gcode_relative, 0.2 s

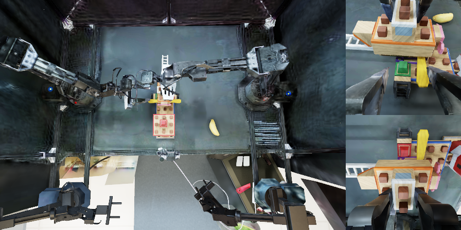R -31 29 181, 0 27 -96, -100 1 1, 31. L -39 106 146, 4 -92 -39, -100 -7 6, 48. Camera -310 -5 1035, 19 -1 -98, -1 -100 1

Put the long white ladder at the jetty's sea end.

T1 G91 G1 X0.5 Y0.1 Z0.0 A0.0 B0.0 C0.0 S19.5
T2 G91 G1 X0.0 Y0.0 Z0.0 A0.0 B0.0 C0.0 S48.3
